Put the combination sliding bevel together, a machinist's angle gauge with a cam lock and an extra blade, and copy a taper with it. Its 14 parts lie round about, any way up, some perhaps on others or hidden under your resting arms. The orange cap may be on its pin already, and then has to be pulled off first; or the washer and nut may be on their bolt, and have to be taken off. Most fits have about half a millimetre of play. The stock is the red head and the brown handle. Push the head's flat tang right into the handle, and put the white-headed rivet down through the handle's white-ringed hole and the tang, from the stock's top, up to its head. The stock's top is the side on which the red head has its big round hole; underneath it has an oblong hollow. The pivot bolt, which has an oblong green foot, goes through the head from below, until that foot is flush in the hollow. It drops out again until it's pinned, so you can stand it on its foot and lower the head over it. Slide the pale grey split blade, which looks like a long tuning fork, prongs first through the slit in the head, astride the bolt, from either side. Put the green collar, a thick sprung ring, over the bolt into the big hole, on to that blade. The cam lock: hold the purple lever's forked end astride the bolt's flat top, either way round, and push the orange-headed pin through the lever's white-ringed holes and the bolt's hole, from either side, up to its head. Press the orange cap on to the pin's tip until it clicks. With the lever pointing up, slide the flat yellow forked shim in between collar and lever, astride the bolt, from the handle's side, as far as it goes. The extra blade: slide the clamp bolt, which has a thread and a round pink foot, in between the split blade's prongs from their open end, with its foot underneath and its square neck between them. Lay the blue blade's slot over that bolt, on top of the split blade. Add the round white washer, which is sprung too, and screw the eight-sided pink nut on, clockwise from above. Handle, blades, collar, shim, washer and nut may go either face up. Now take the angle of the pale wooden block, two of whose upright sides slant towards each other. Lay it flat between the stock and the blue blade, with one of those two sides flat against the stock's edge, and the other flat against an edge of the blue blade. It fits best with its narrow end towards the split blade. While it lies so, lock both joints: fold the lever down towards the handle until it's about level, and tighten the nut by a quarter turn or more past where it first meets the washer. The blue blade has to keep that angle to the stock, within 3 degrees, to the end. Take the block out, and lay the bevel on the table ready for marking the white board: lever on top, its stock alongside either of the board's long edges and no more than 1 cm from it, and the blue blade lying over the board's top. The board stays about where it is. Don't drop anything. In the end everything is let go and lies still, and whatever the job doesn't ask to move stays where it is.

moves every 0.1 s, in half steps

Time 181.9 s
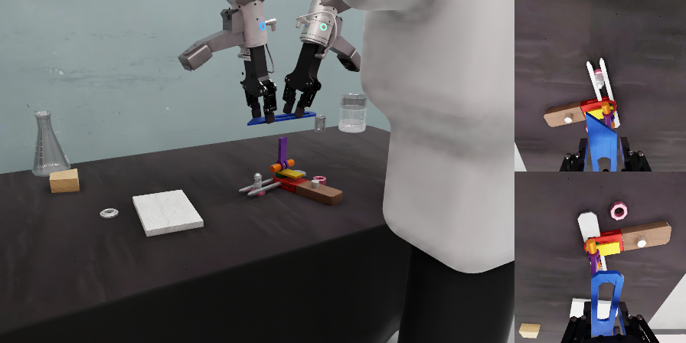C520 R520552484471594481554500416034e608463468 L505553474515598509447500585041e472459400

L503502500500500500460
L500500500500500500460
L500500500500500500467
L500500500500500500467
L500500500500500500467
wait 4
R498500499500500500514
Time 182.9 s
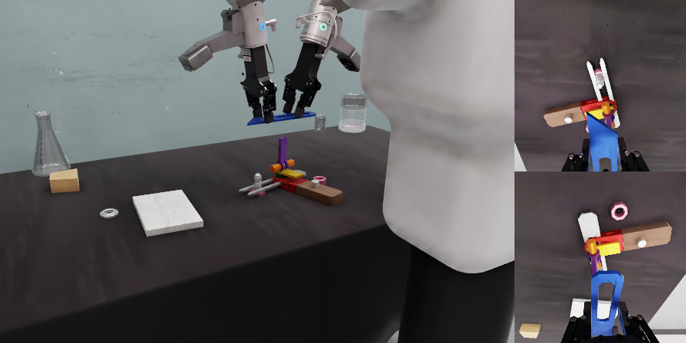C520 R520552484471594481554500416034e608463468 L506554474515598509447500585034e472459400

R500500500500500500514
R500500500500500500512
hold
hold
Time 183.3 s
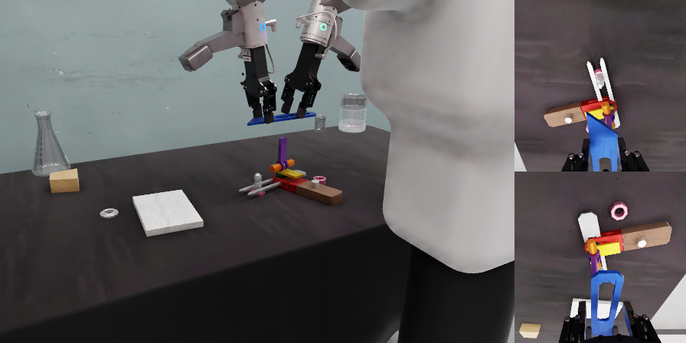C520 R520552484471594481554500416046e608463468 L506554474515598509447500585034e472459400

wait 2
R503480502
R505460504
R505448507
R504446508
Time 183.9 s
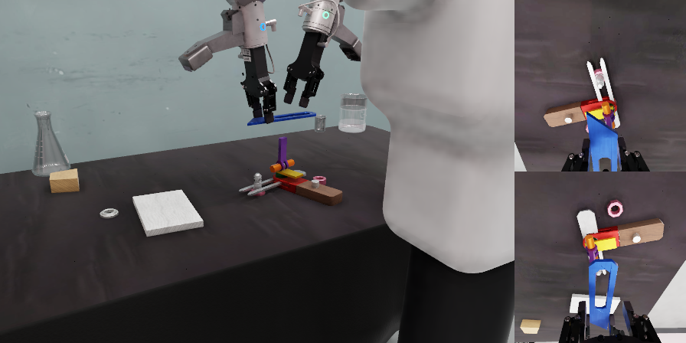C520 R522545484471594481554499416047e609460467 L506554474515598509447500585034e472459400

R502466507
R499486504
hold
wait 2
R511500499496522502500 L501490493502478501490
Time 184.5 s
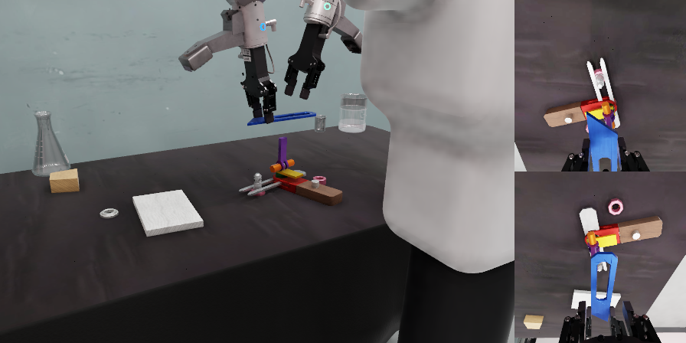C520 R522542485471594481554500416047e610458466 L506554474515598509447500585034e472459400

R523502500490546503500 L501480486502458501490
R534504499485552503500 L503480480500454500490
R534504499485552503500 L503482480500452500490
R537506499485552503500 L507496475501452498490e475506477
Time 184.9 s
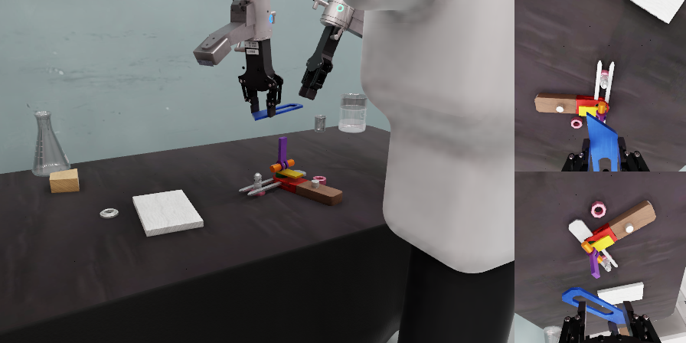C520 R528543486462591486514491401047e623461467 L506550471510598515418499558034e465461395

R537506496483552505500 L508504473501454498490e491482480
R539508496483552505500 L496512473500450503490
R541508494482550506500 L491516473500446503490
R543508494479550507500 L491530470499446504490e517454491
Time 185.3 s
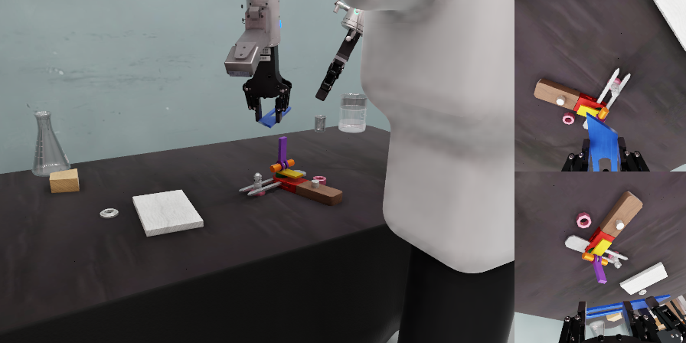C520 R536544486454588492476479405047e638467466 L508553466505598518403501525034e465457393

R545510495478550505500e567512480 L491538470499450504490e517468495
R548510497479550507500e567506474 L492548471499452504490
R550508501479550507500 L496556473500452503490
R551506500478550508500 L497570475499452502490
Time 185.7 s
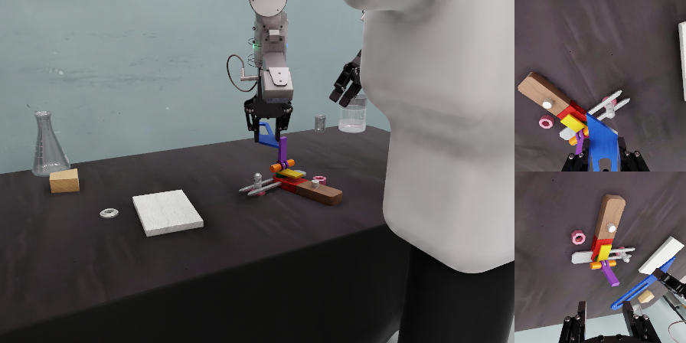C520 R544545485448586495449465422047e650469462 L507561463498598519400499492034e467453393

R548508500478550508500 L500580474497452500490e488556521
R550508499477550510500 L502584478497466500490e484570520
R551508500476550511500 L509584482497480498490
R552508498473548512500 L503550490498490499490
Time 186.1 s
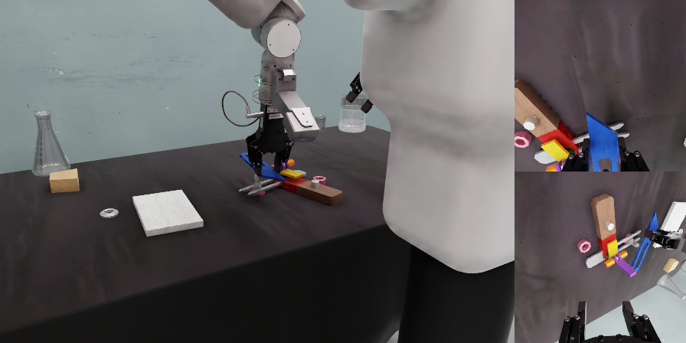C520 R555547486441581502426448457047e665476453 L507578459493598517406499466034e466465397

R552508498473548512500 L499518494
R551508500472548513500 Le490516497
R551508497472546513500 Le490518497
R551508500470546515500
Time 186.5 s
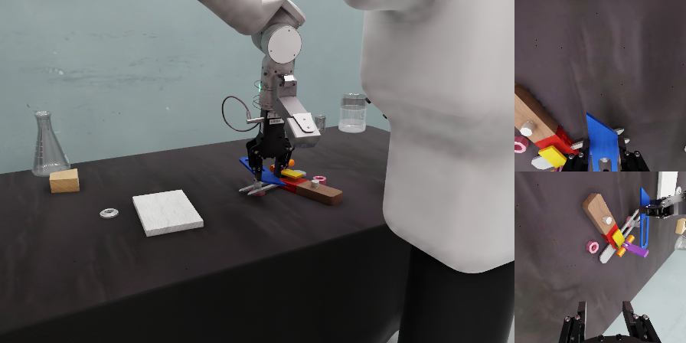C520 R566549486436576507423436496047e677486441 L507579459493598517406499465034e465467398

R550506499469546516500
R551508500469546516500
R550508499469544516500
R550508499468544515500e524524432
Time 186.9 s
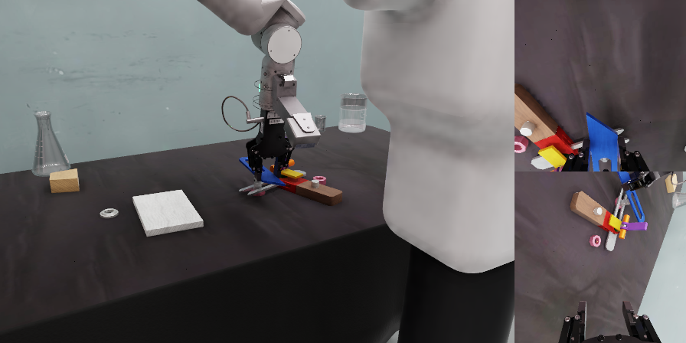C520 R576550486430570512436431535047e684496426 L507579459493598517406499465034e465468397

R548508500466542517500e521512435
R552516495465540515500 Le494512498
R551518497464542517500 Le494512498
R548510500465542518500
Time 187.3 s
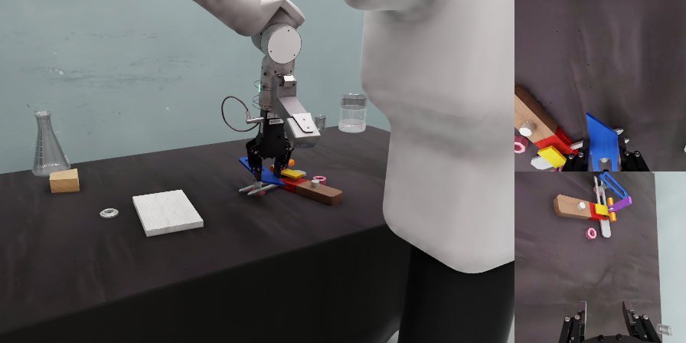C520 R585551486425565516461437567047e687499414 L507579459493598517406499465034e464469397

R547510499462540519500
R545510498462538519500e508486455
R546512501464538520500e508474461
R547518499461536517500
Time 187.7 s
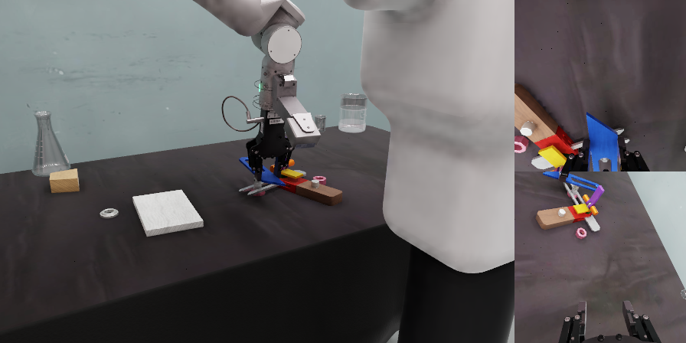C520 R593552486421557521491455589047e688498404 L507579459493598517406499465034e464469397

R547518499459536519500
R541510500461534520500
R540512498460534522500e504468482
R536512500459532523500e505458491
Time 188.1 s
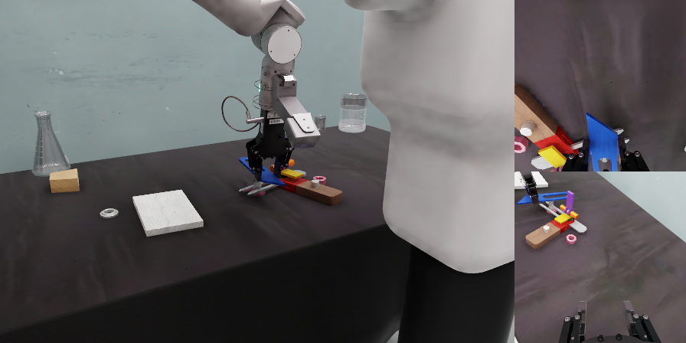C520 R601552487417550525520484597047e689496398 L507579459493598517406499465034e464469397

R537518496457530519500
R522514495474518510500
R508508496493504502500e501490498
R502504497e501490506
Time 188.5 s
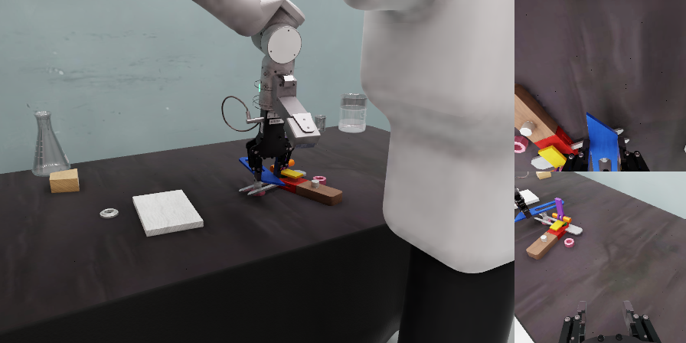C520 R604554486416548527530500595047e689493397 L507579459493598517406499465034e464469397

R501504498
hold
hold
hold
L501506498
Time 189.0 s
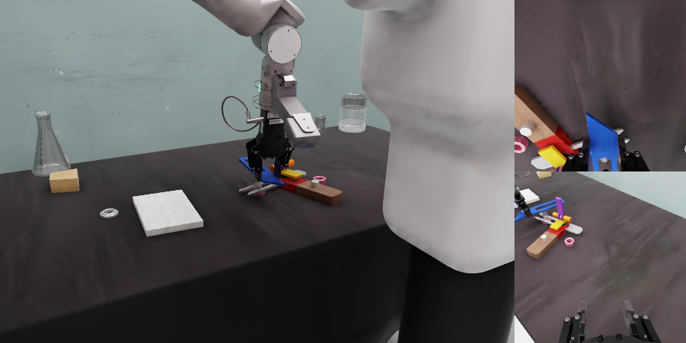C520 R604554486416548526530500595047e689492398 L507579459493598517406499465034e464469397

L502510497
L502514497
L501516498
L501512498
